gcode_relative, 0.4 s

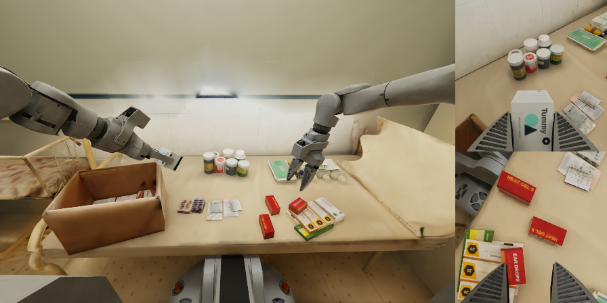R 325 -269 166, 4 16 -99, 85 51 12, 60. L 299 255 304, 65 -33 -68, -55 -83 -12, 56. Base. Camera -243 23 604, 89 0 -45, 0 -100 0

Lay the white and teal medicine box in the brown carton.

T1 G91 G1 X4.2 Y-44.7 Z-61.5 A-9.0 B1.5 C4.1 S57.2
T2 G91 G1 X-10.7 Y125.9 Z-4.4 A-1.3 B5.9 C21.4 S54.0
